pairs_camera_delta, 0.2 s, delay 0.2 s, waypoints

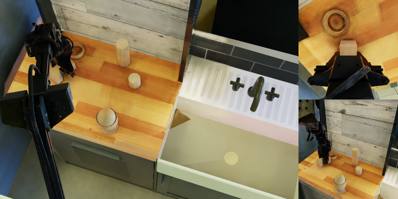R -210 -74 997, 0 39 92, 73 63 -26, 29. Camera 1011, 0 -38 -93

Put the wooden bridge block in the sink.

position x=+19 y=-9 z=-38 rotation rx=+0.3 ry=+0.0 rz=+0.0 grip=-29
